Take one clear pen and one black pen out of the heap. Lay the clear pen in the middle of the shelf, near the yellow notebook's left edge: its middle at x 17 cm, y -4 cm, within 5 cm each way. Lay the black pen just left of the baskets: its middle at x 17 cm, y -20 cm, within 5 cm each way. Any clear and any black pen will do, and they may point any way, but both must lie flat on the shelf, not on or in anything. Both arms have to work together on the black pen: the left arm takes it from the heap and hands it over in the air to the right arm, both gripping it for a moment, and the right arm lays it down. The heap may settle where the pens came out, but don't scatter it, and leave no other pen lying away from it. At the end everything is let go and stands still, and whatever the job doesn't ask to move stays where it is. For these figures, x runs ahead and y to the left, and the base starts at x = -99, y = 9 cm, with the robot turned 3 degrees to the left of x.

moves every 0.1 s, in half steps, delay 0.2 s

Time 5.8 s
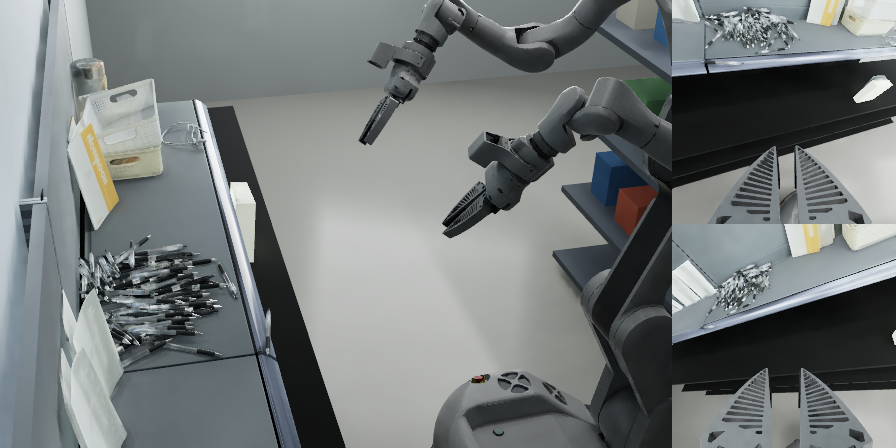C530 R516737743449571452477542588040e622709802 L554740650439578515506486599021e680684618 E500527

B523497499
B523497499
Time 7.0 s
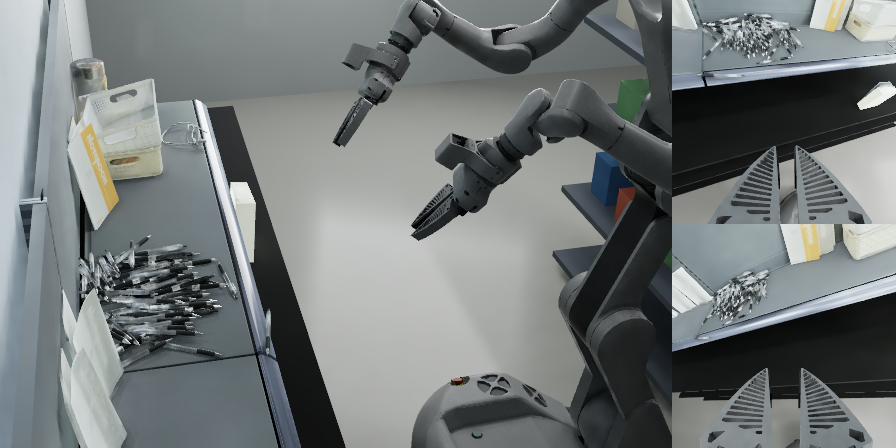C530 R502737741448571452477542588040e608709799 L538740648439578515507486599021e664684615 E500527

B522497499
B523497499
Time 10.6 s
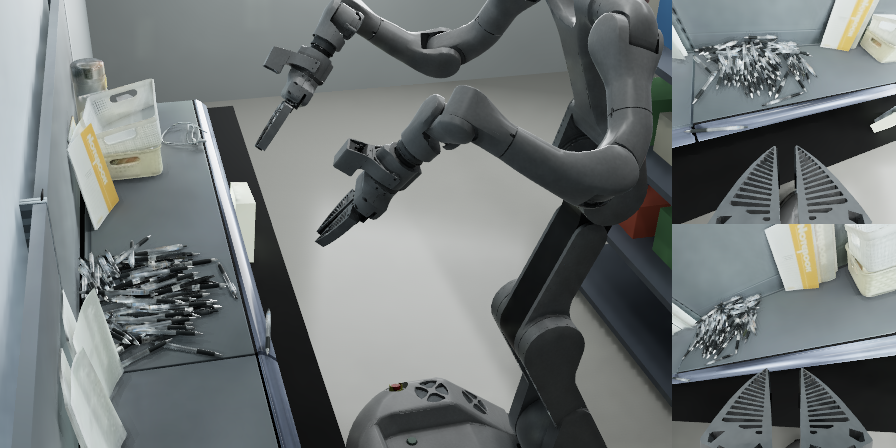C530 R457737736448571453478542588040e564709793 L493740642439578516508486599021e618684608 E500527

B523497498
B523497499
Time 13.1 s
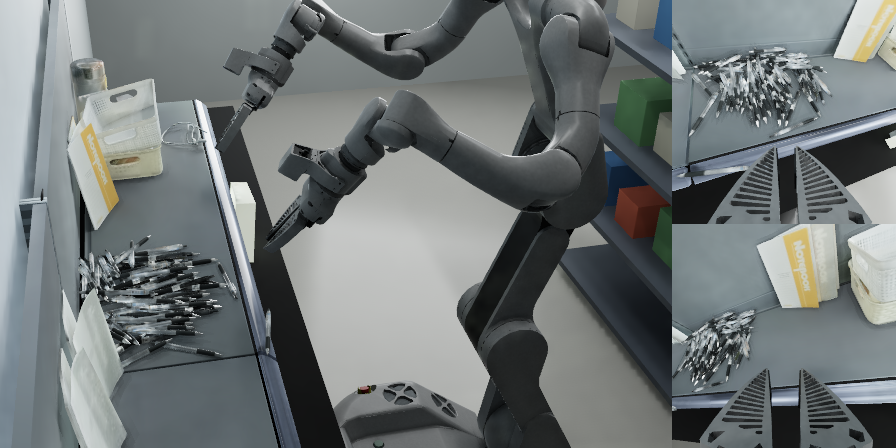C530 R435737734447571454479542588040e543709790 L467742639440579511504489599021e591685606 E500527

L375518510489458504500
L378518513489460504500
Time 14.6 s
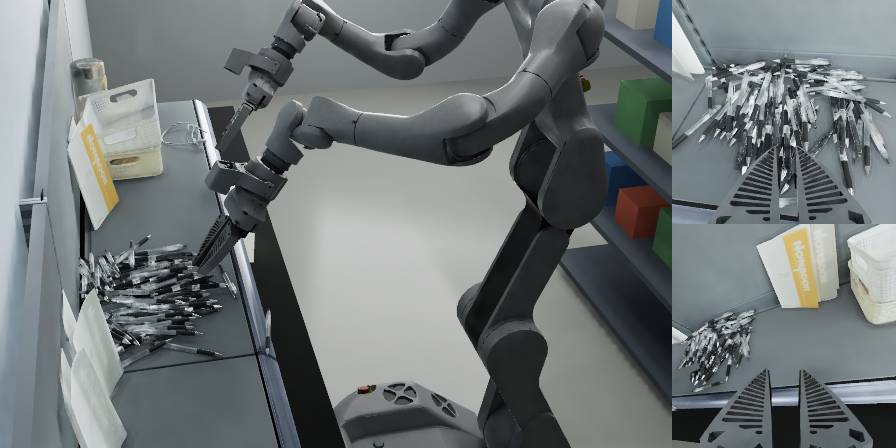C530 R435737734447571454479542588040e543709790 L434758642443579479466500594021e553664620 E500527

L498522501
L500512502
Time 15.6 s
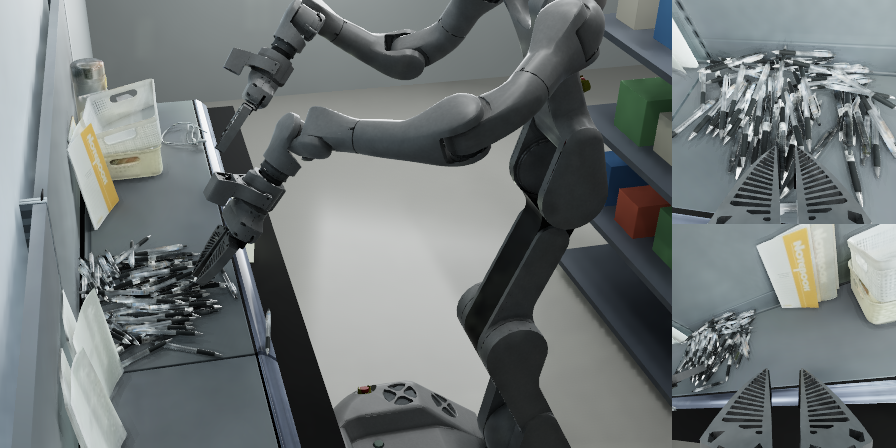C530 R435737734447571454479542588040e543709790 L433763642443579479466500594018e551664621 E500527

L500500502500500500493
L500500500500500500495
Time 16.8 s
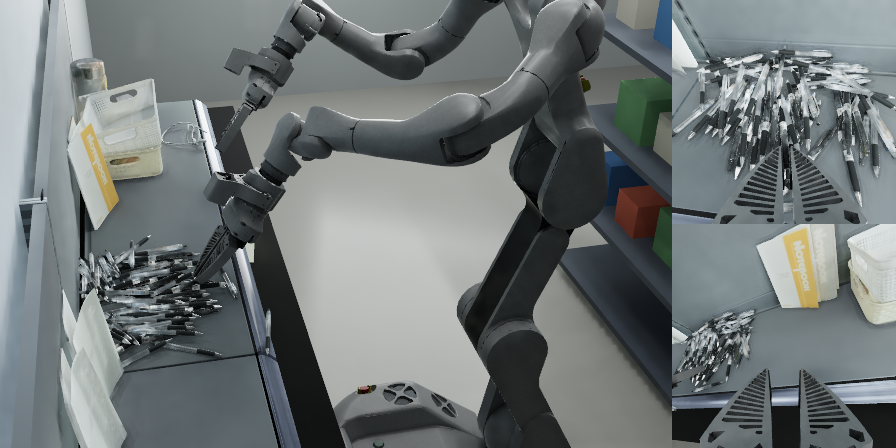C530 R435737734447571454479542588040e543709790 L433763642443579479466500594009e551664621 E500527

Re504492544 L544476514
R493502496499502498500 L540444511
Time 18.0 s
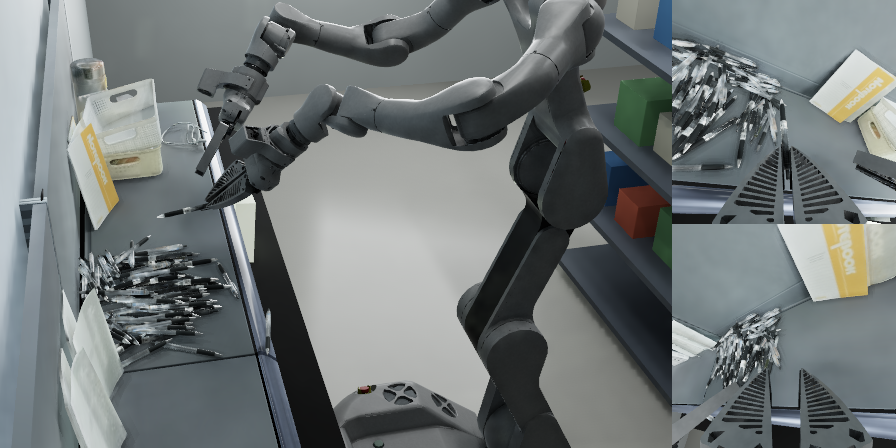C530 R426739710457566438481560577040e532701788 L434742684426566515476453585009e554654615 E500527

R477500482496502499500 L485508564520502511500e499554520
R484500496 L491502531509502504500e504534509
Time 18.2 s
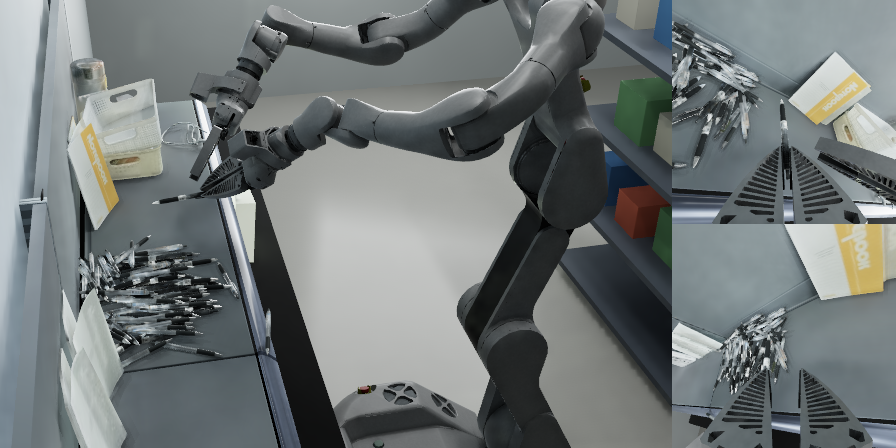C530 R424739705459564435481564575040e530699785 L431743695423558524480441578009e553660618 E500527

R489500504 L502510511
R492502508 L503506503
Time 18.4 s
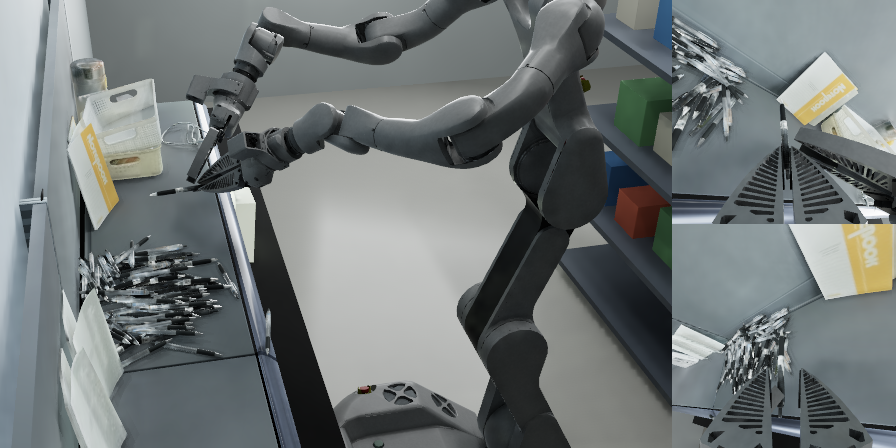C530 R423739703459564435482565574040e529698784 L429742700421554528482436575009e553664620 E500527

R492502508
R492504508
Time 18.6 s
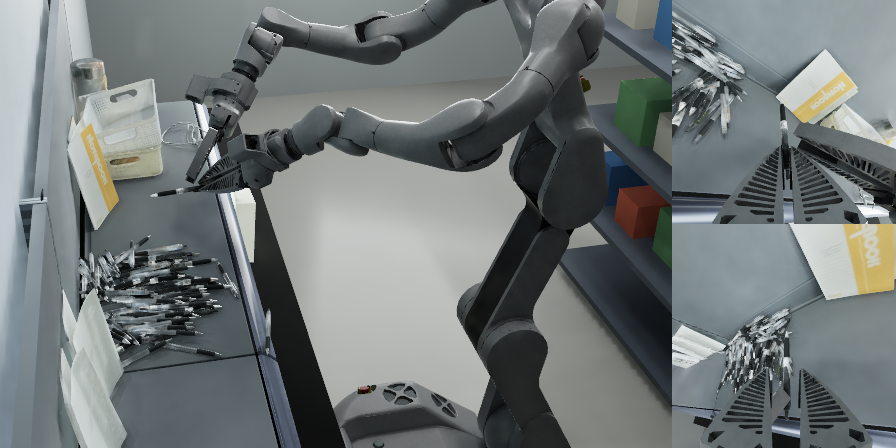C530 R423739703459564434482565574040e529698783 L429743701421554529482435574009e553666620 E500527

R494502507
R497500505
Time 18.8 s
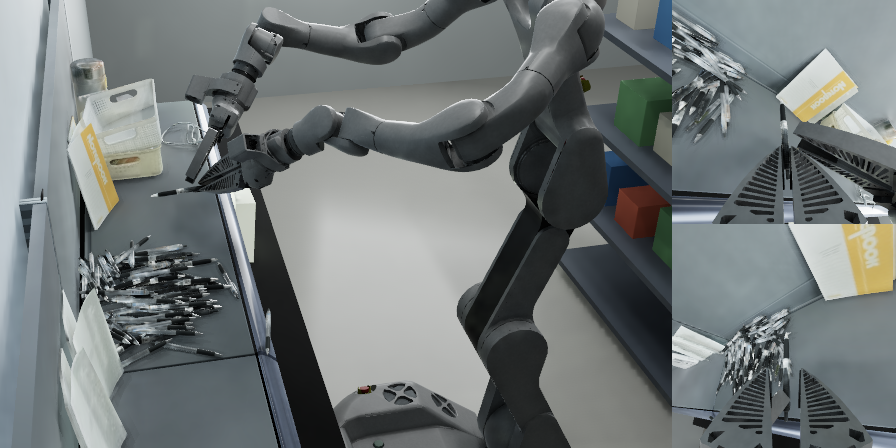C530 R422739703459564435482565574040e529698784 L429743701421554529482435574009e553666620 E500527

hold
hold
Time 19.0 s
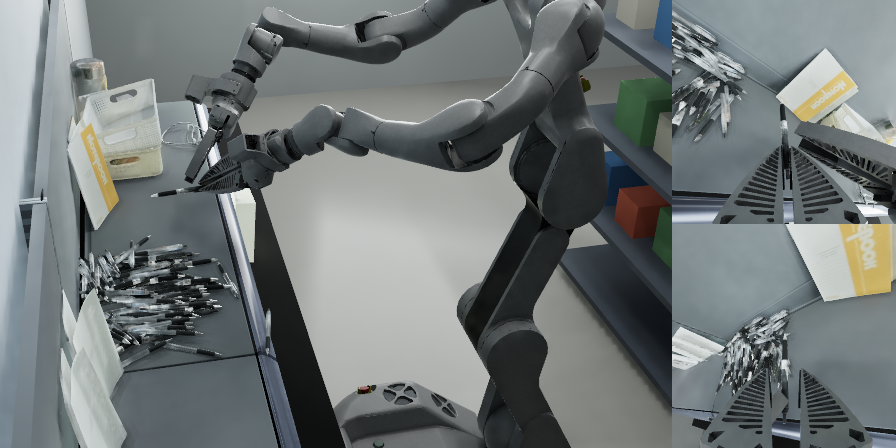C530 R422739704458564435482564574040e529698784 L429743701421554529482435574009e553666620 E500527

hold
hold
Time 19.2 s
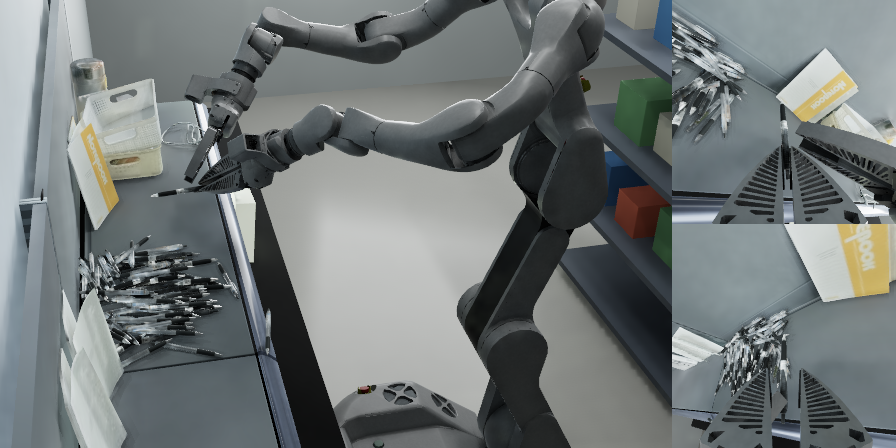C530 R422739704458564435482564575040e529698784 L429743701421554528482436574009e553666620 E500527

R489512485500502502495
R480526473500504502495
R476530470498506500491
R476526470498506500492
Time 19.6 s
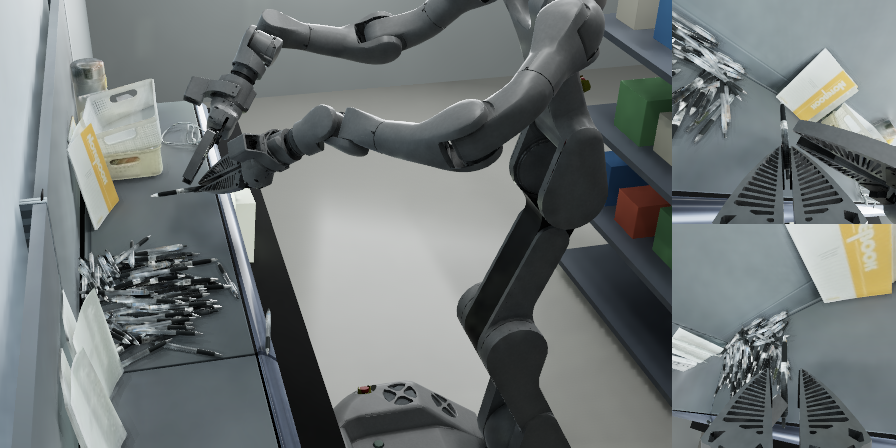C530 R420741702457563435482564575036e529698783 L429743701421554528482436574009e553666620 E500527

R486516482500502502491
R496504493500500500491
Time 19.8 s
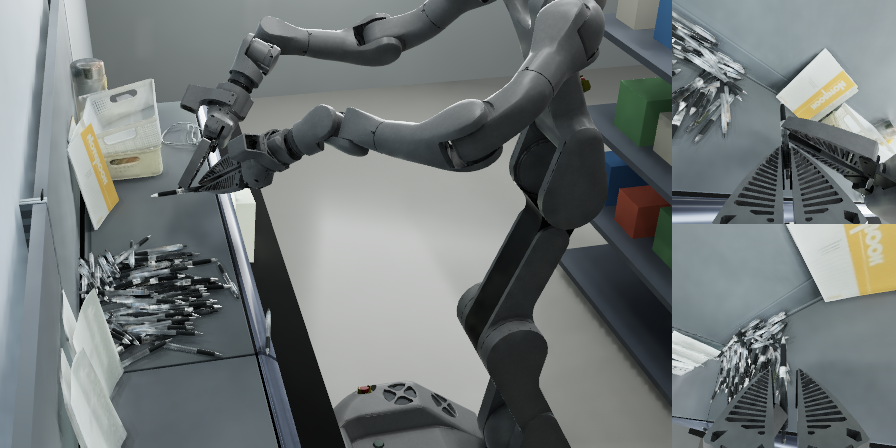C530 R418744699456563436484565575029e529698781 L429743701421554528482436574009e553666620 E500527

R498500501500500500491
R500502502500500500491
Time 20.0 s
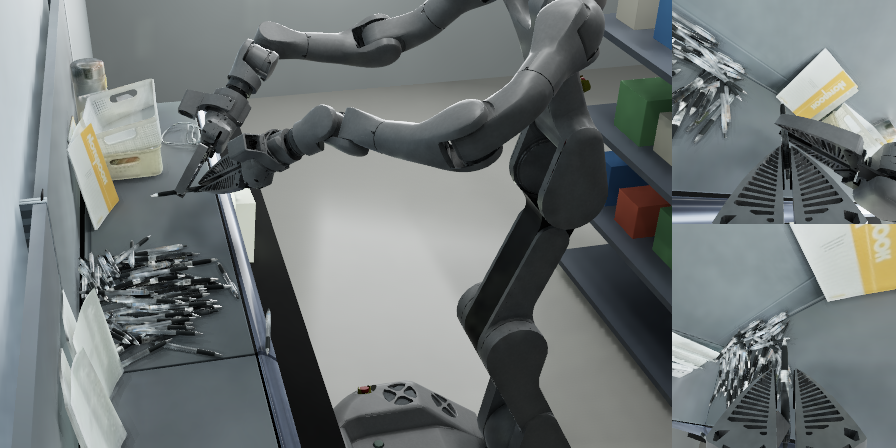C530 R417745697455562436484565574022e528698779 L429743701421554528482436574009e553666620 E500527

R502502500500500500493
R501504502502500500494
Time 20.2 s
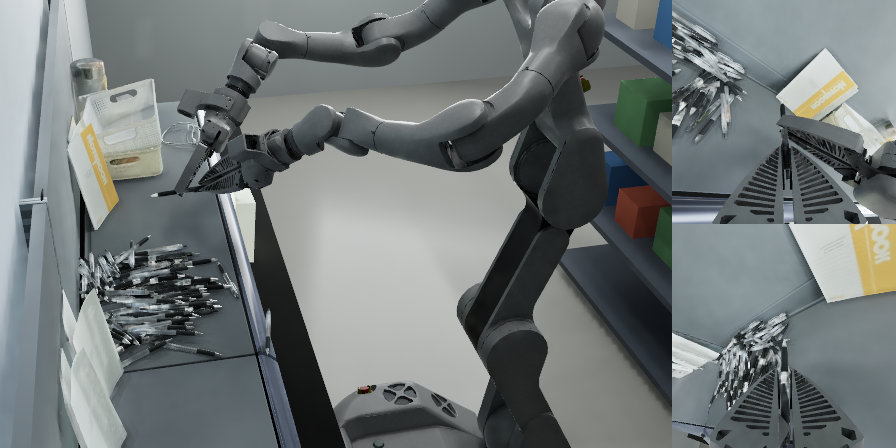C530 R417745698455562436484565574014e528698779 L429743701421554528482436574009e553666620 E500527

R502502500500500500495
R502502500500500500495
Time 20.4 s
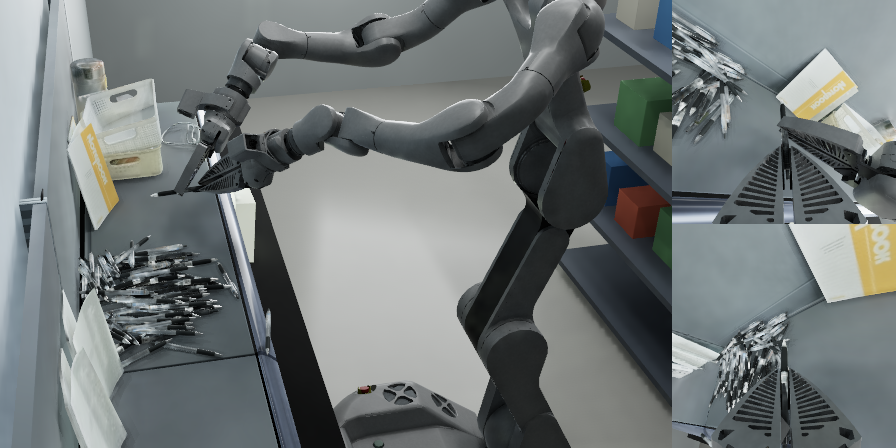C530 R416745698455562436484565574009e528698779 L429743701421554528483436575008e553666620 E500527

R502502500500500500495
R500500500500500500505
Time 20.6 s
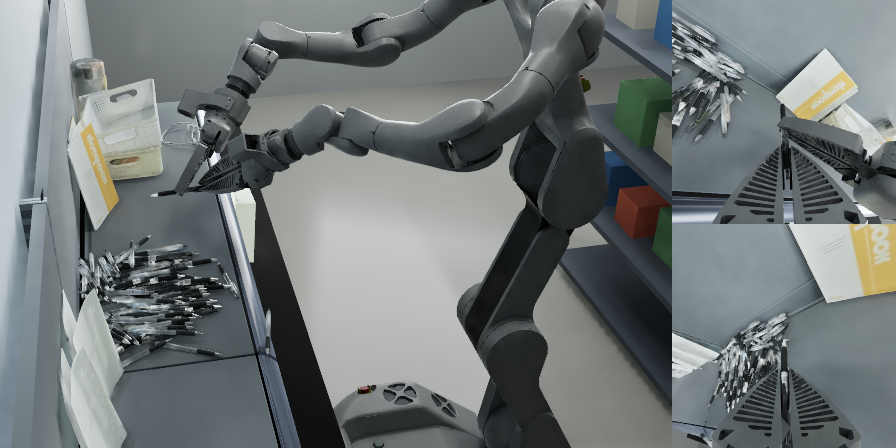C530 R417745698455562436484565574008e528698779 L429743701421554528483436575008e553666620 E500527

hold
hold
hold
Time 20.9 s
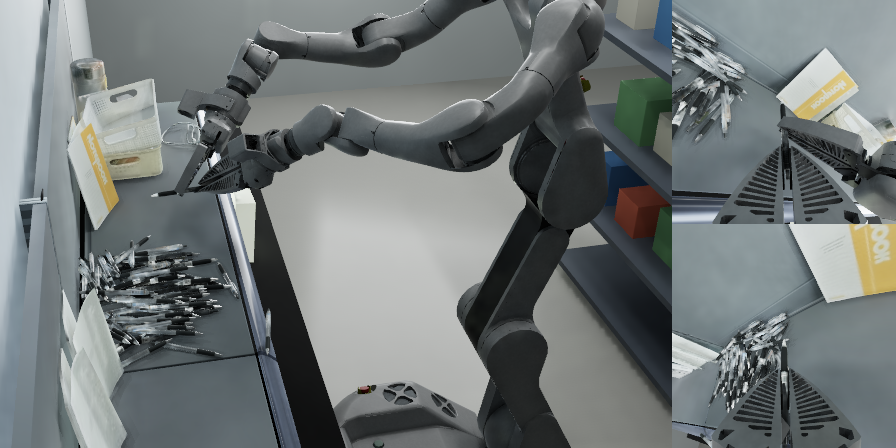C530 R417745698455562436484565574008e528698779 L429743701421555528482436575008e553666620 E500527

hold
L500500500500500502521
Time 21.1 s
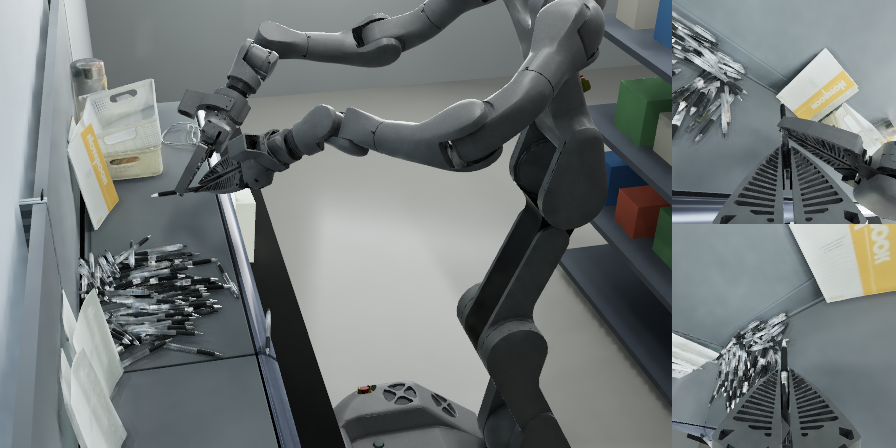C530 R417745698455562436484565574008e528698779 L429743701421555528482436575008e553666620 E500527

L500500500500500500521
L500500500500500500515
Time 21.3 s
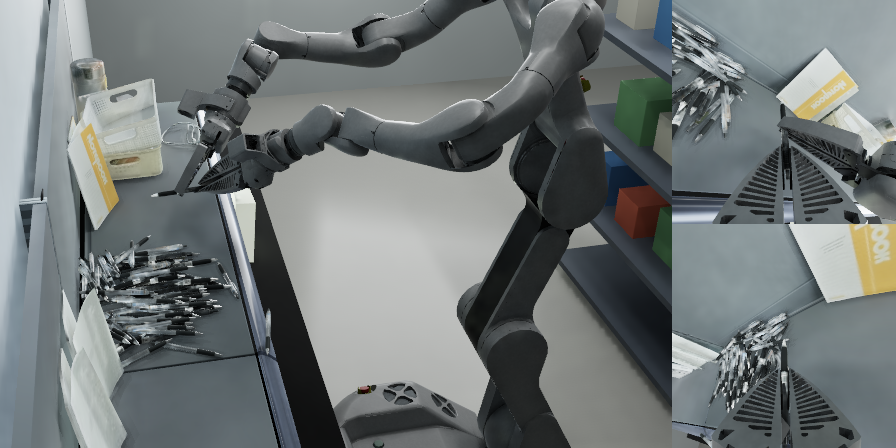C530 R417745698455562436484565574008e528698779 L429743701421555528482436575008e553666620 E500527

hold
hold
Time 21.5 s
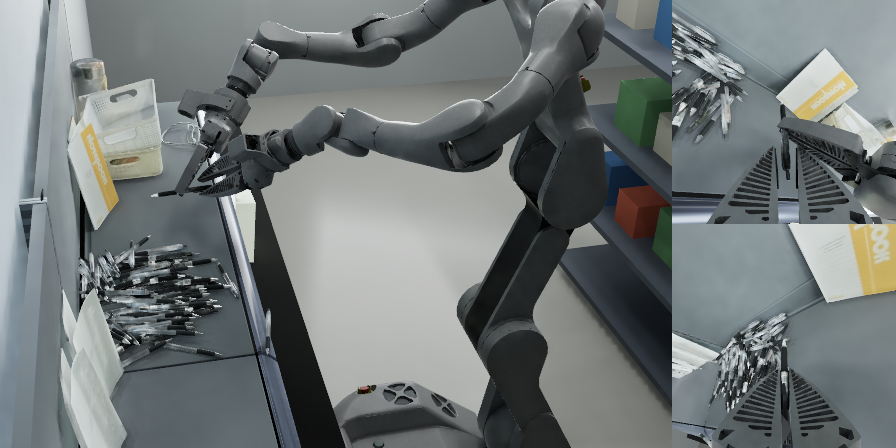C530 R417745698455562436484565574008e528698779 L429743701421554528483436575026e553666620 E500527

hold
hold
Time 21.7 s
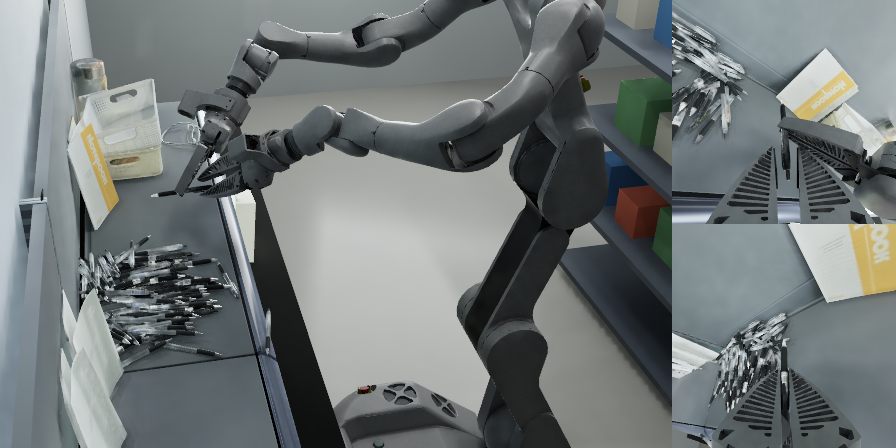C530 R417745698455562436484565575008e528698780 L429743701421554528483436575028e553666620 E500527

R491506522510500502500 L525484489
R479514546521500507500 L549468476
R464522578534498512500 L552472428490506500500
R455526598542496514500 L541484386477514501500
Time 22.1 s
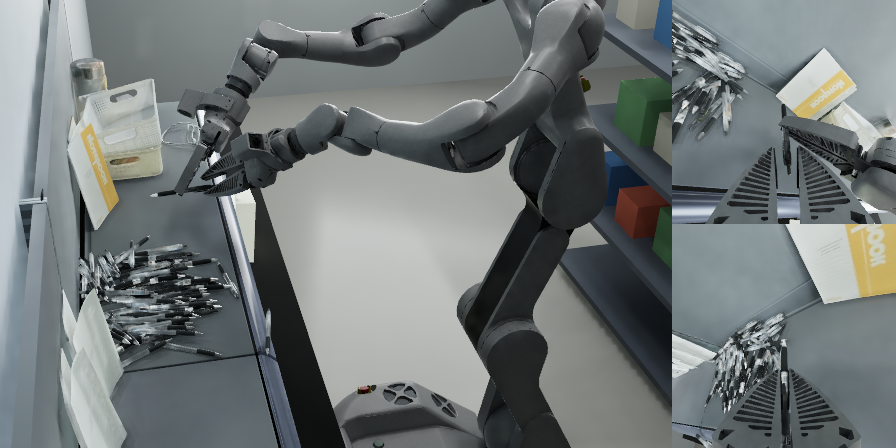C530 R416746700454564439483561577008e528697780 L433742700421555529483436575028e555665617 E500527

R448524609544498514500 L530498361471518500500
R446522609543498516500 L525502358469520499500e565456449
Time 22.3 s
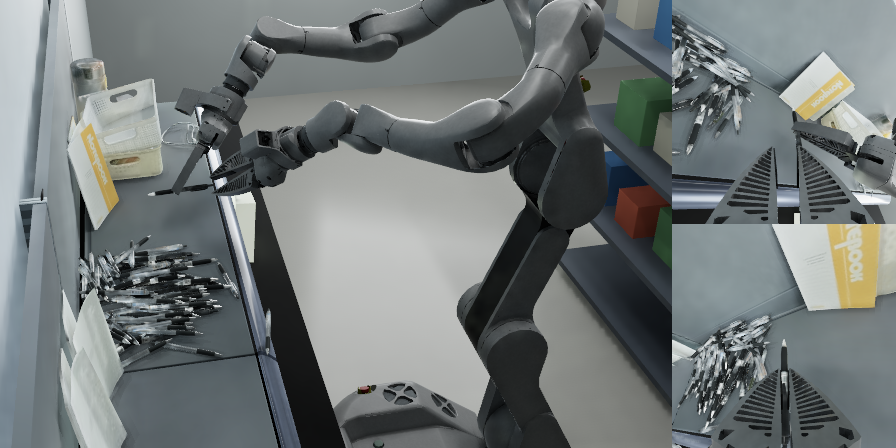C530 R412750708452570447480550584008e526695781 L438740693422556529485439578028e561661611 E500527

R447522607545498517500 L521504357469520499500e561464459
R446524609546498515500 L525516356470518497500
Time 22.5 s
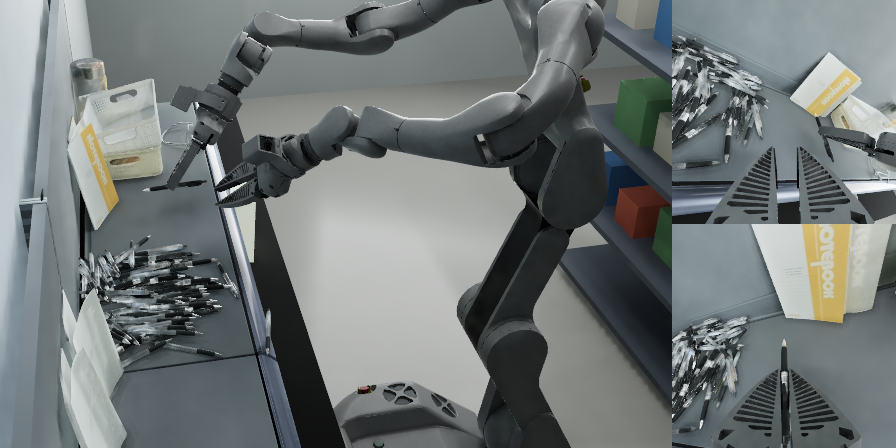C530 R408752717450574456477538590008e524693782 L440740684424558529490445583028e565657607 E500527

R452526592536498512500 L525514356470518497500
R455528578526498510500 L521508355469518499500
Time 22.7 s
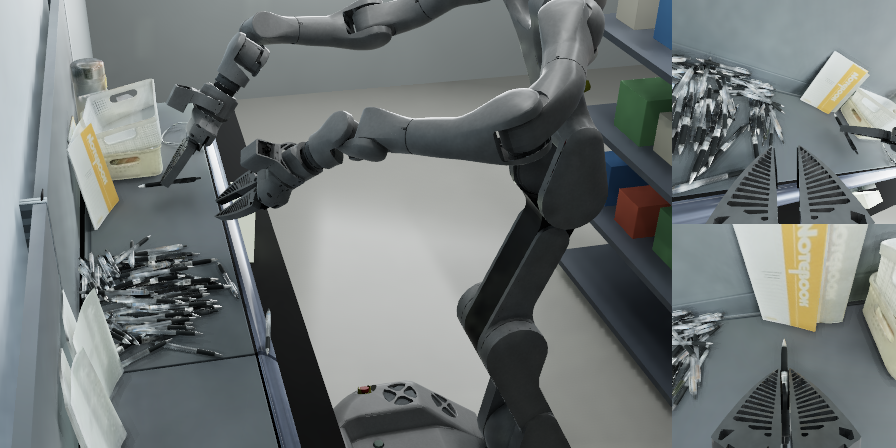C530 R402757730445578471474517595008e522690784 L443740667427562528498457590028e572652602 E500527

R469532546513500507500 L523508357470518497500
R478530524 L522508359470518497500
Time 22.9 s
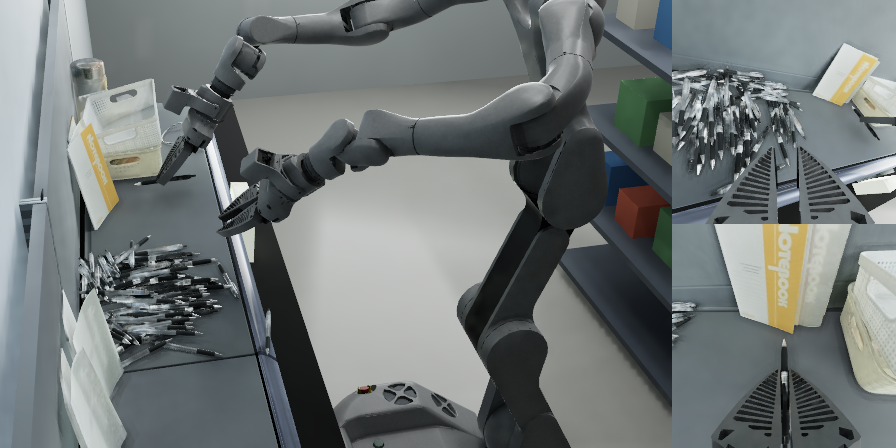C530 R398760739443579480472505596008e521689784 L445742653429565527505466594028e576649600 E500527

R490528508 L520508359469518499500e527488490
R496522501 L522510361472518498500e522494493
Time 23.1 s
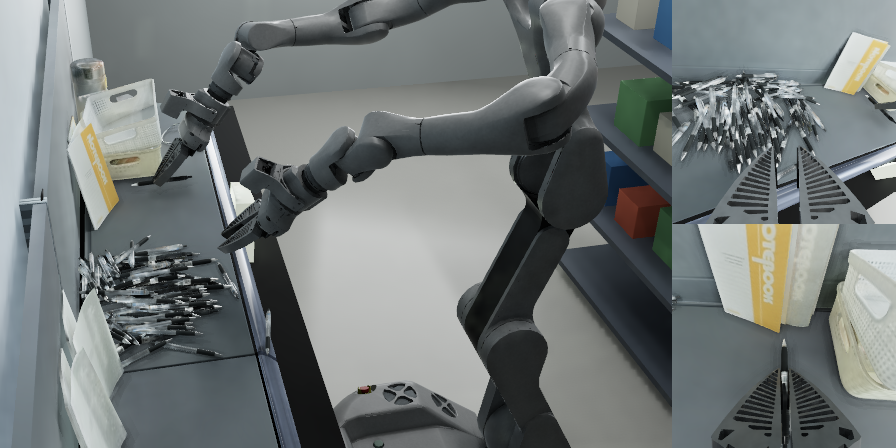C530 R396764743441579483472501596008e521688783 L447743640431568525511477597028e579646598 E500527

R497510497500500500521 L523532364474516496500
R498504498500500500521 L513536365476516497500
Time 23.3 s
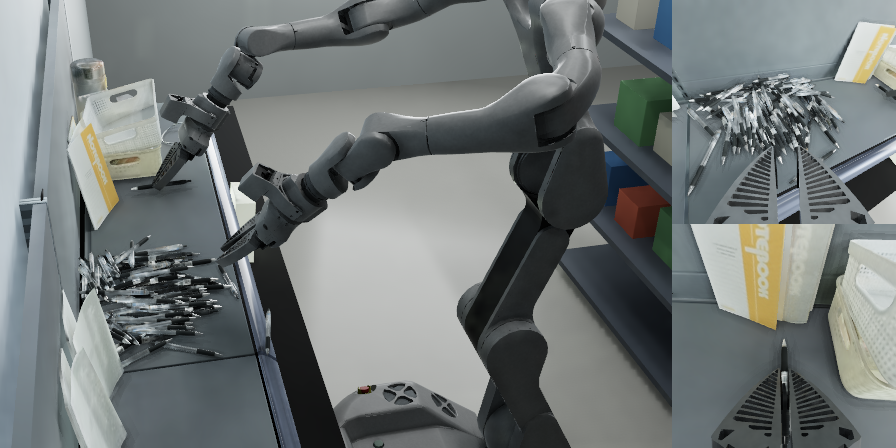C530 R395766744441579483473501596008e521689783 L448742626432570522518487597028e581644598 E500527

R497498497500500502514 L487546380486508499500
L467552394
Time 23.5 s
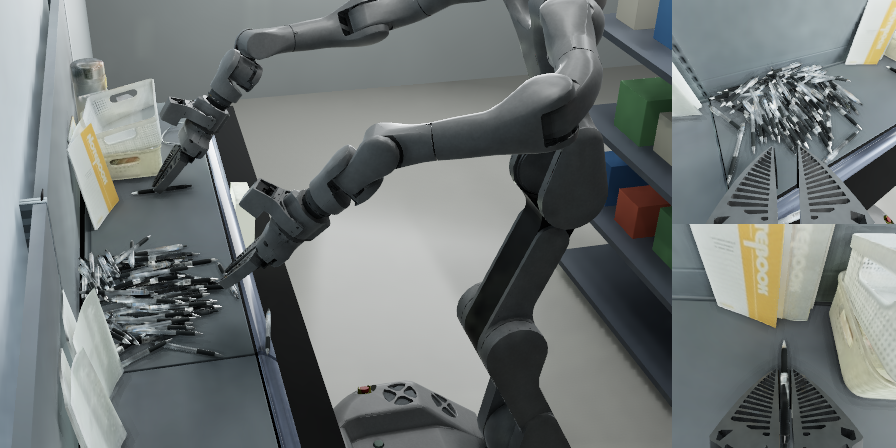C530 R395768744442579483473501596020e521689782 L451747612435574519524496597028e581645598 E500527

R509478504 L470552427
R522458509 L476542451
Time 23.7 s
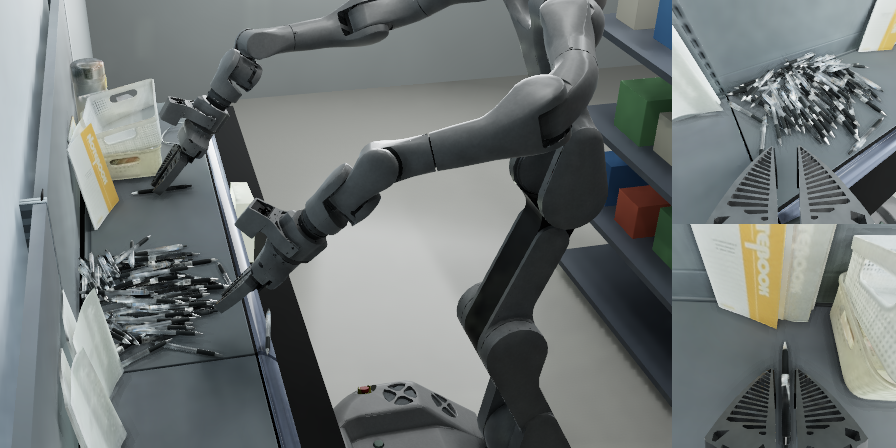C530 R395768744441579482473501596027e521689782 L449751600436574518526500596028e578646599 E500527

R540438513e518516537 L486522480
R550428516e518516537 L495510497
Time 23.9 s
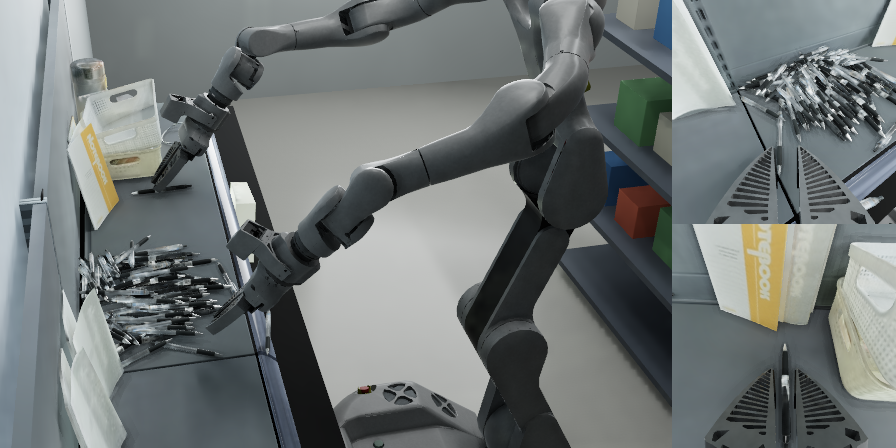C530 R396764744440578483473500596027e522689784 L446755592435574518526500597028e572649602 E500527

R551442510 L499502504
R541454509
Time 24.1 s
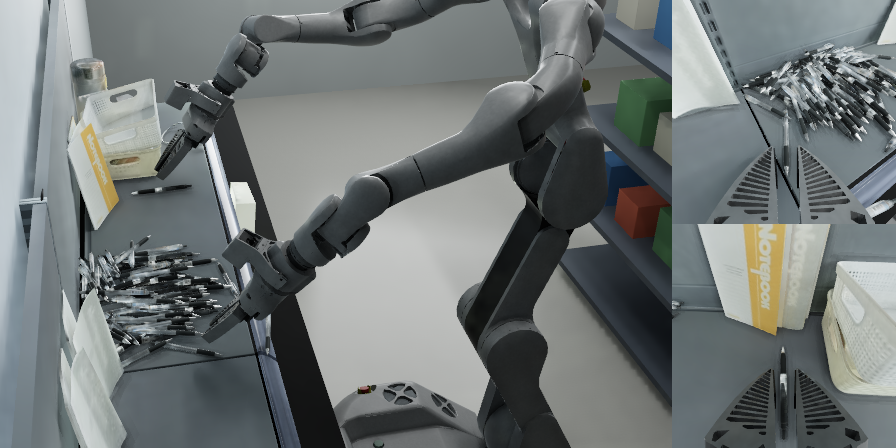C530 R397758745440578483473501596027e523690787 L445757591435574518526500597028e569650603 E500527

R523476505
R510496502
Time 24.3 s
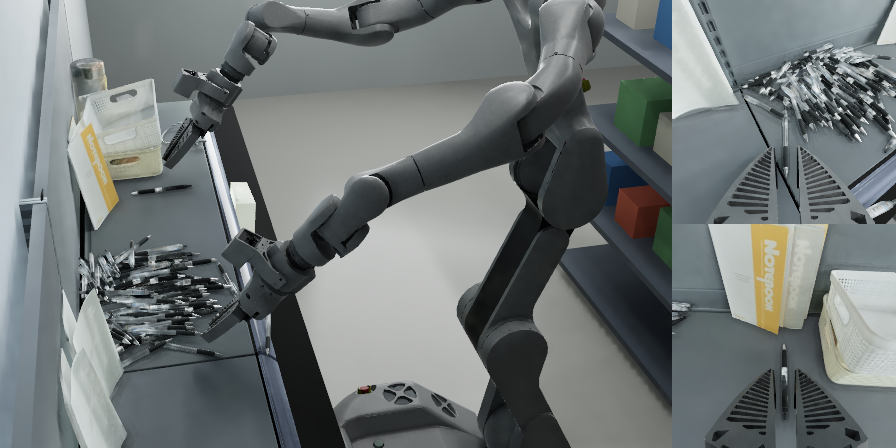C530 R403750746440578483473501596027e524692791 L445757591435574518526500597028e569651603 E500527

R504502501
hold
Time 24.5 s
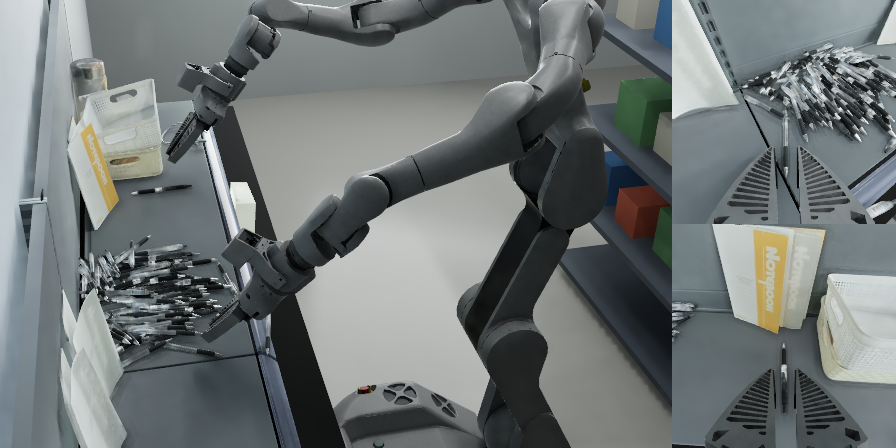C530 R405749747440578483473500596027e525692792 L445757591435574518526500597028e569651603 E500527

hold
hold
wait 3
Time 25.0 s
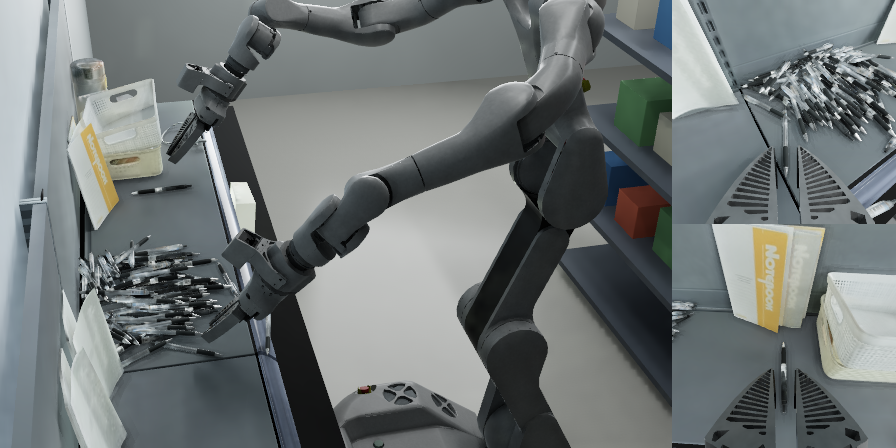C530 R405749747441579483473500596027e525692792 L445757591435574518526500596028e569651603 E500527

L489526504500502500496
L478550507
L481550510
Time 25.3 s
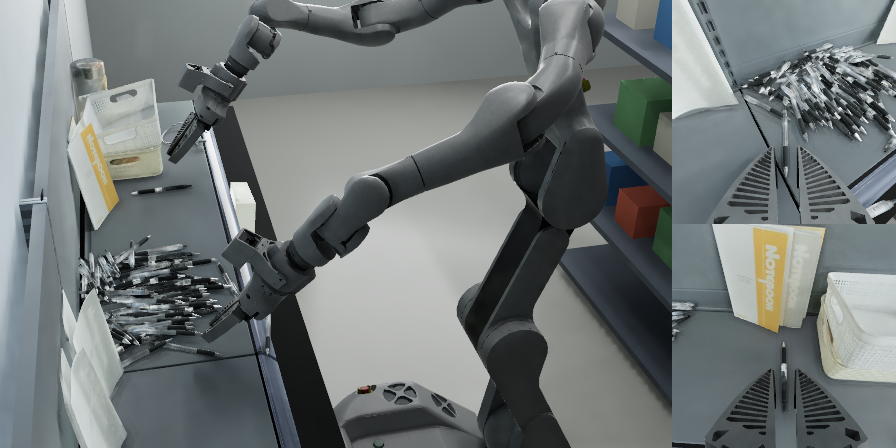C530 R405749747441579483473501596027e525692792 L445758591435574518527500596028e568651604 E500527

L490536510
L495526505
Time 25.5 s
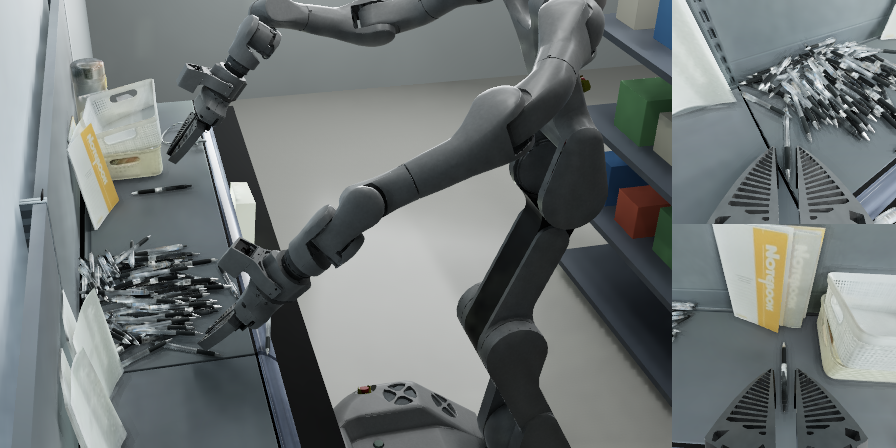C530 R405749747441579483473501596027e525692792 L443763591435574518527500596025e564654607 E500527

L500524502
L500514502500500500495
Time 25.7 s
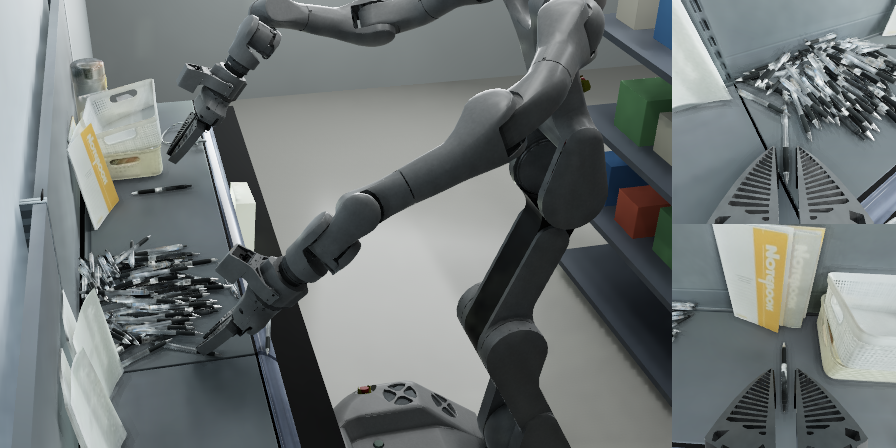C530 R405749747441579483473501596027e525692792 L442766592436574518527500596025e562656609 E500527

L500506502500500500495
L500502500500500500491
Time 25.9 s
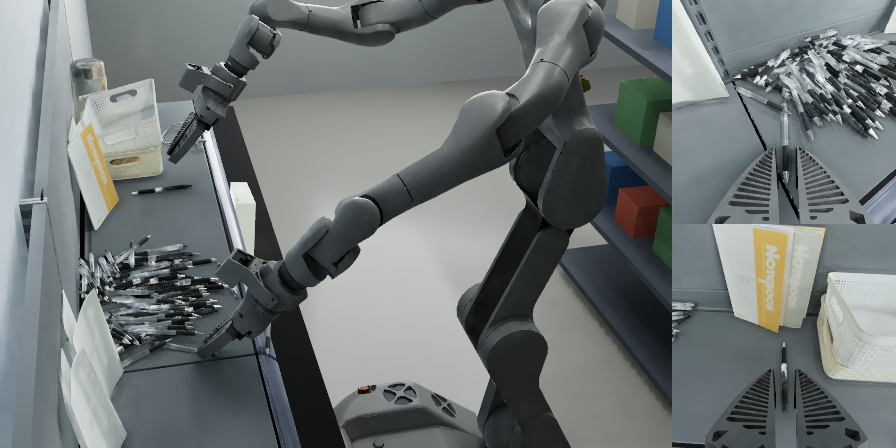C530 R405749747441579483473501596027e525692792 L441768592435574518527500596024e561658610 E500527

L500502498500500498491
L502502499500500498491
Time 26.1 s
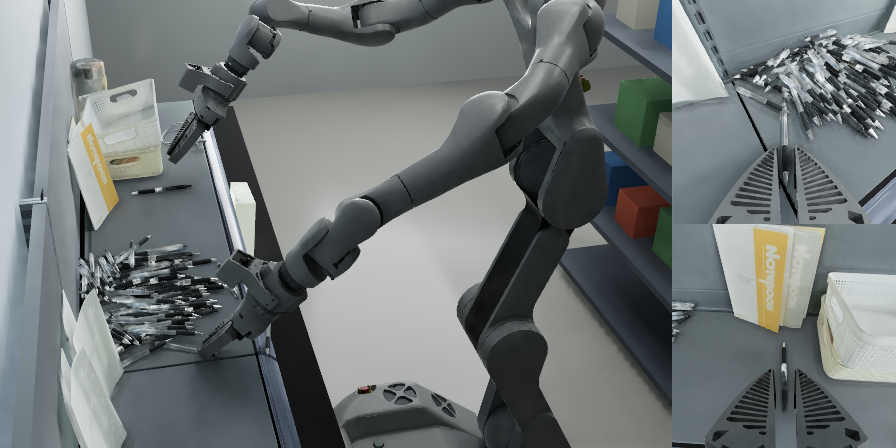C530 R405749747441579483473501596027e525692792 L441768592435574518527500596019e561658610 E500527

L502502500500500500494
L501500502500500500495
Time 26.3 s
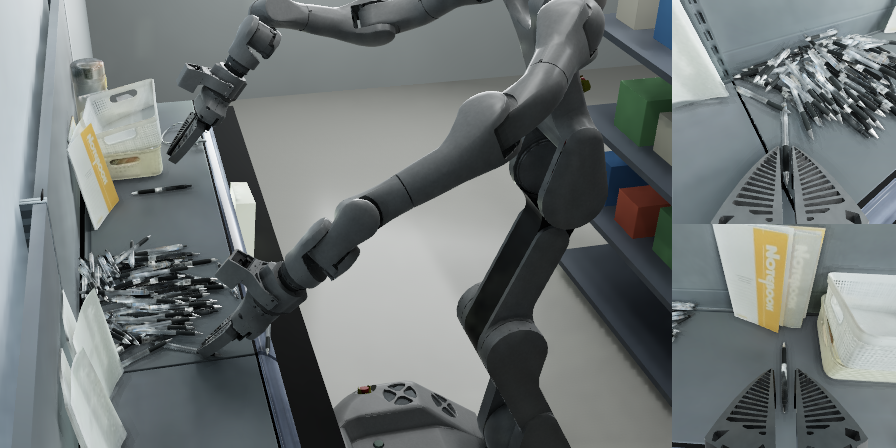C530 R405749747441579483473501596027e525692792 L441768592435574518527500596012e560658611 E500527

L500500498500500500495
L500500498500500500495
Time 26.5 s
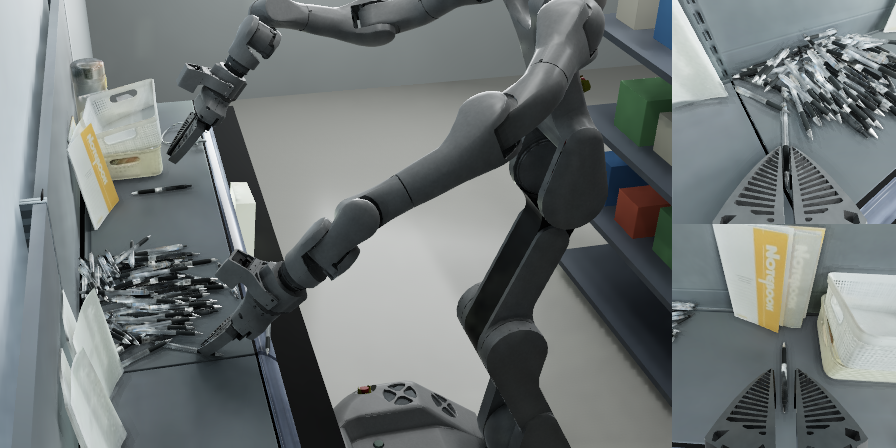C530 R405749747441579483473501596027e525692792 L441768592436574519528500596008e560658611 E500527

L500500498500498500495
L500500498500498500505
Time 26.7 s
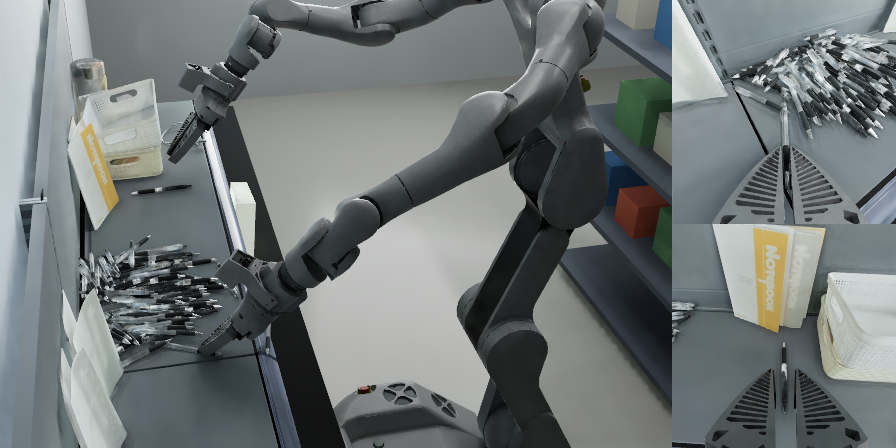C530 R405749747441579483473501596027e525692792 L441768592436574519528500596007e560658611 E500527

hold
hold
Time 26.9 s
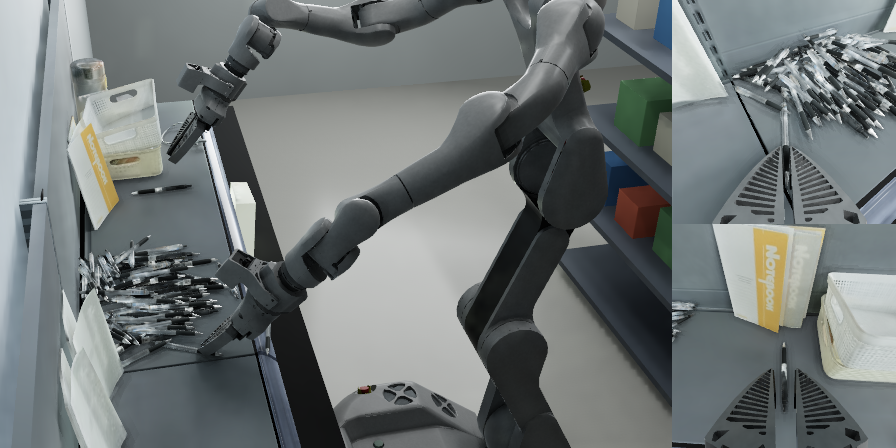C530 R405749747441579483473501596027e525692792 L441768592436574518528500596007e560658611 E500527

hold
L518496494
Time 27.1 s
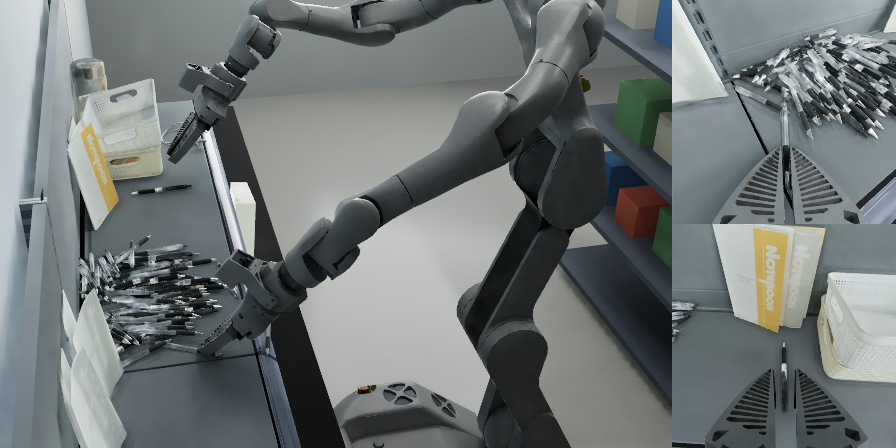C530 R405749747441579483473501596027e525692792 L441768592435574518528500596007e560658611 E500527

L535490490
L548484486
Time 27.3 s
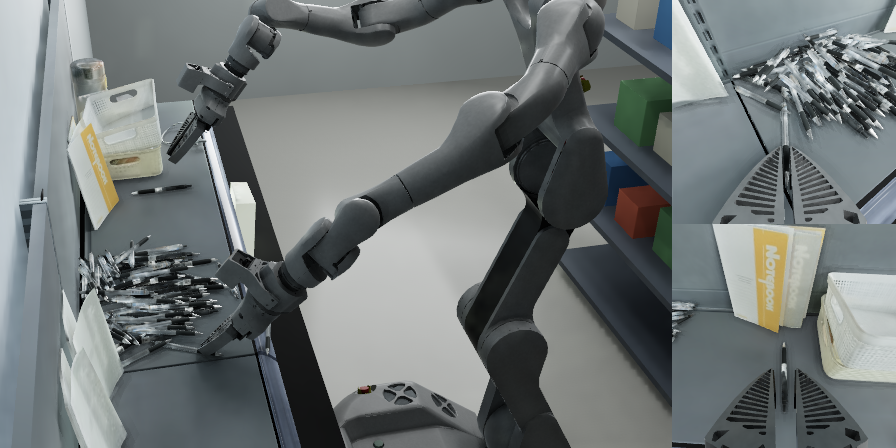C530 R405749747441579483473501596027e525692792 L442768592436574518527500596007e561658610 E500527

L551482485
L540448495
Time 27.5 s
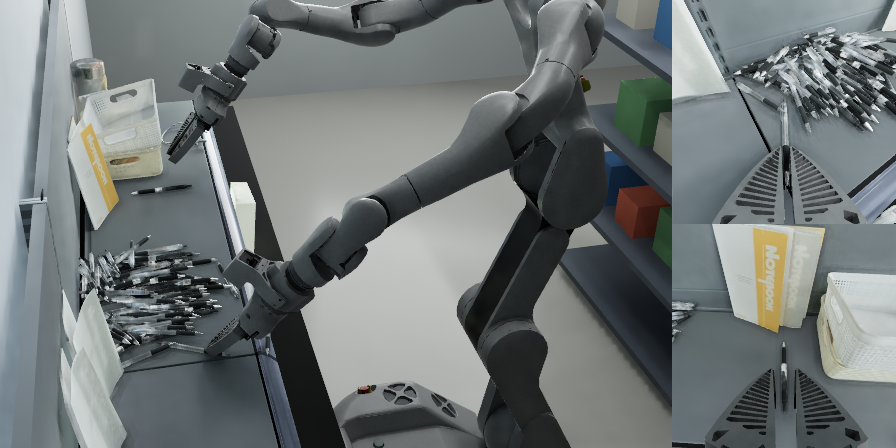C530 R405749747441579483473501596027e525692792 L446767592436574518527500596007e566656606 E500527

L530416505
L516400510
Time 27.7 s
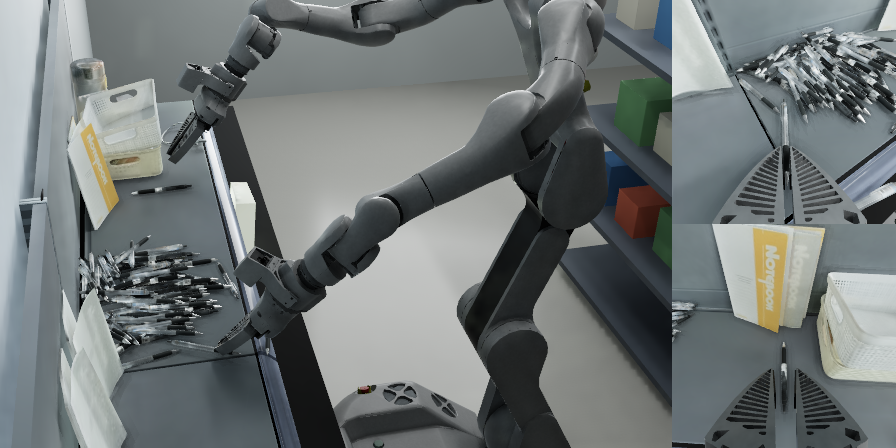C530 R405749747441579483473501596027e525692792 L451765591436575518527500596007e572654602 E500527

L510404509
L505440505
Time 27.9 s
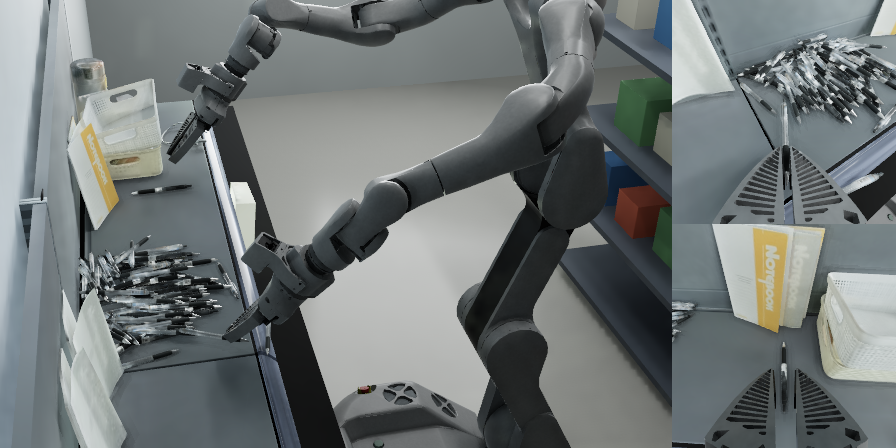C530 R405749747441579483473501596027e525692792 L454757592436575518527500596007e578649599 E500527

L498472502
L498492502
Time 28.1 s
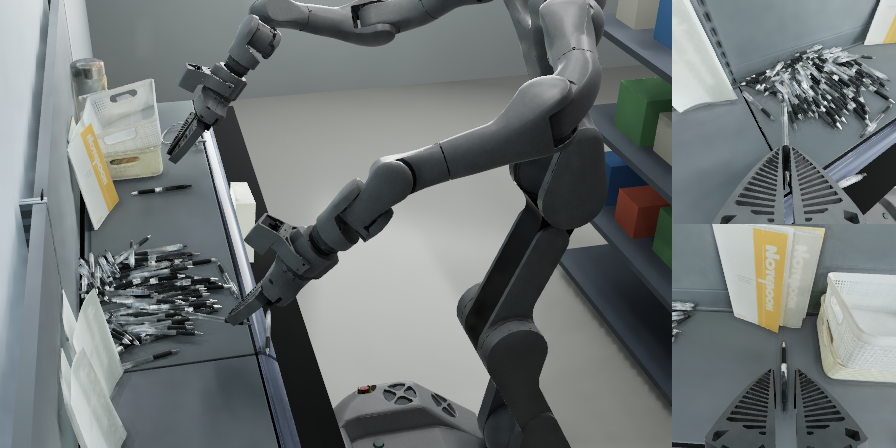C530 R405749747441579483473501596027e525692792 L455750592436575518527500596007e582645597 E500527

L497494503
L497494503
